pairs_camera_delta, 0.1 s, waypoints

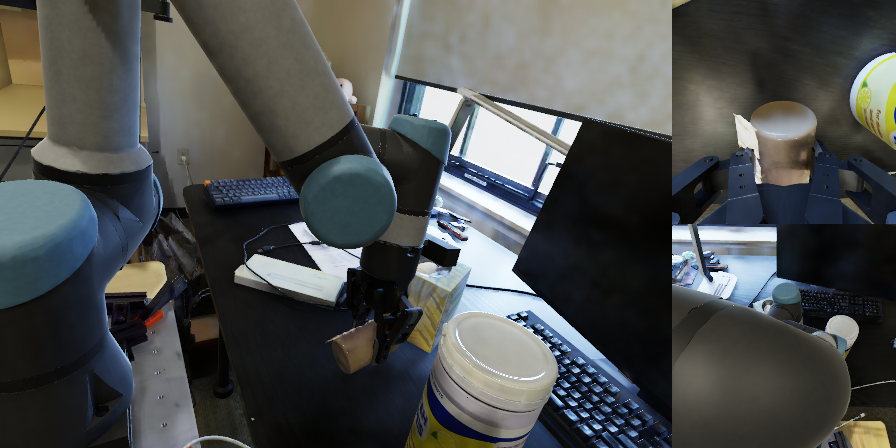R 46 164 524, -19 95 25, 52 31 -80, 40. Camera 448, 14 -90 -41

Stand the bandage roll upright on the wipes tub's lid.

position x=+15 y=-58 z=-32 rotation rx=-0.3 ry=+13.8 rz=-9.6 grip=-40
